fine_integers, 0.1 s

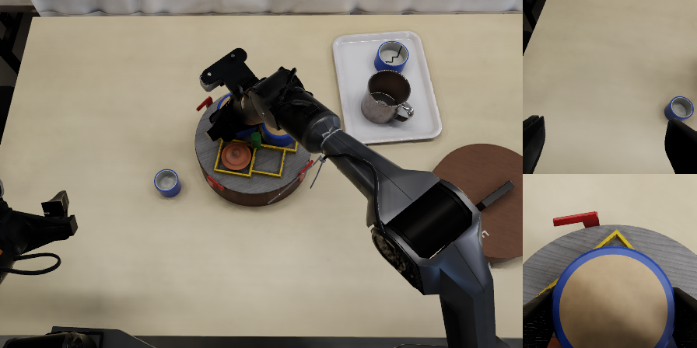R 422 50 121, 38 30 -87, 65 -76 2, 76. L 199 321 245, 73 10 -68, 13 -99 -1, 85. Camera 8 -16 849, 37 3 -93, 3 -100 -1
42185,4984,12076,-27134,-10188,-7137,7560,19851,32147,24464,-28160,-1790,-12345,8531

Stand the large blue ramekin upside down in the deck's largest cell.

42210,4981,11871,-27077,-10094,-7054,6522,19854,32144,24461,-28164,-1777,-12347,8465
